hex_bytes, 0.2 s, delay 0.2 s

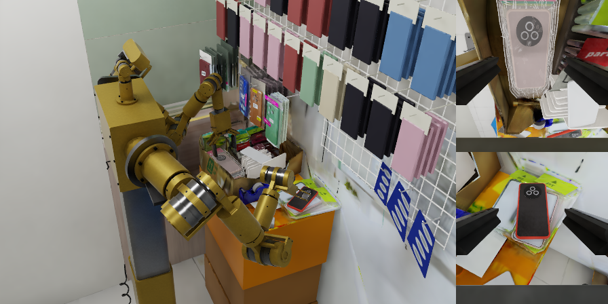R 287 1247 1513, 42 70 57, 81 0 -59, 90. L -12 1245 1809, 12 99 -2, 85 -9 51, 91. Camera 1348, 0 56 83, 100 0 0

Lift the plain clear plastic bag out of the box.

8008008008008008000088227F58918477E680100A
